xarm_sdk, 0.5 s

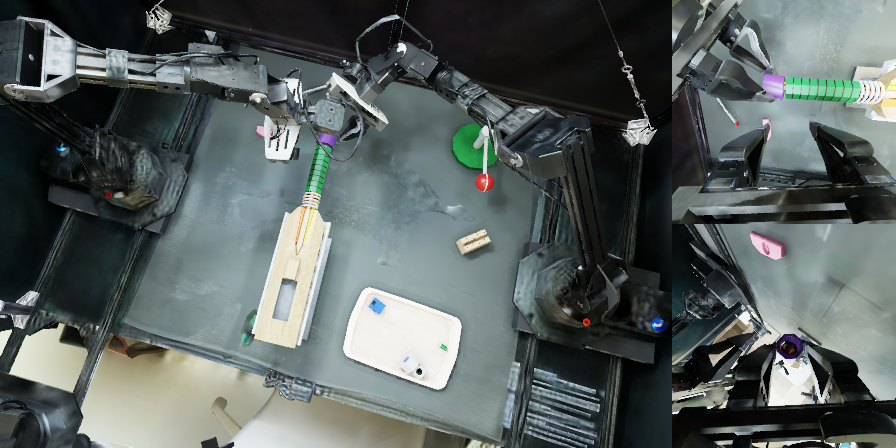R 178 83 115, -64 53 -56, -2 -73 -68, 35. L 140 137 142, 9 -18 -98, -99 -14 -6, 60. Camera -204 -40 936, 24 7 -97, 26 -97 0
right.set_servo_cartesian([177.7, 83.0, 115.1, -129.3, 28.4, 28.8])
right.set_gripper_position(482)
left.set_servo_cartesian([140.4, 137.2, 141.5, -176.2, -11.0, -82.8])
left.set_gripper_position(819)

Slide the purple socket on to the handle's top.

right.set_servo_cartesian([177.8, 81.8, 115.7, -129.2, 28.4, 28.7])
right.set_gripper_position(689)
left.set_servo_cartesian([140.5, 137.1, 141.6, -176.3, -11.1, -82.8])
left.set_gripper_position(826)
